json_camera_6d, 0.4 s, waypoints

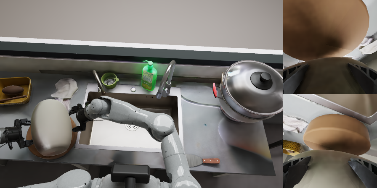R -392 154 1094, -78 37 50, 24 92 -31, 79. L -558 200 1062, 56 3 83, -37 -88 28, 79. Camera 1193, 1 -46 -89
{"right": {"position": [-0.392, 0.154, 1.094], "rotation": [0.578, 0.121, 0.807, 0.240, 0.920, -0.309], "gripper": 0.079}, "left": {"position": [-0.558, 0.200, 1.062], "rotation": [-0.736, 0.469, 0.488, -0.374, -0.883, 0.284], "gripper": 0.079}}

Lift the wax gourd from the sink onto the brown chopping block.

{"right": {"position": [-0.440, 0.156, 1.086], "rotation": [0.530, 0.128, 0.838, 0.248, 0.922, -0.298], "gripper": 0.079}, "left": {"position": [-0.581, 0.195, 1.074], "rotation": [-0.725, 0.449, 0.522, -0.357, -0.894, 0.273], "gripper": 0.079}}
